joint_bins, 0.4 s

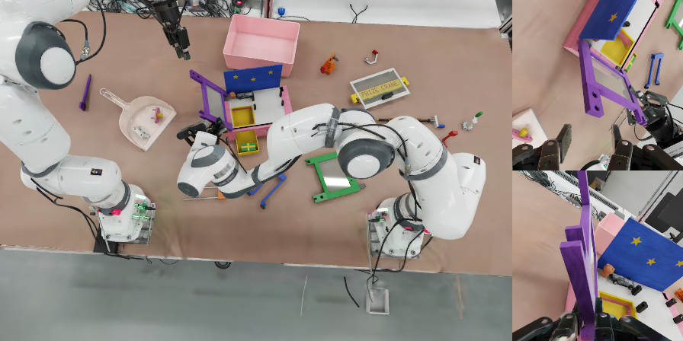R joints 63 58 34 -72 -93 88 91, 298 178 162, 89 -11 -45, 16 -84 51, 13. L joints -2 15 -16 -96 -18 86 30, 468 295 314, -50 -23 -83, -56 -65 52, 44. Camera -207 10 1090, 32 1 -95, 5 -100 1

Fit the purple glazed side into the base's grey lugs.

111 108 132 95 125 152 165 1 128 128 128 128 128 128 128 136
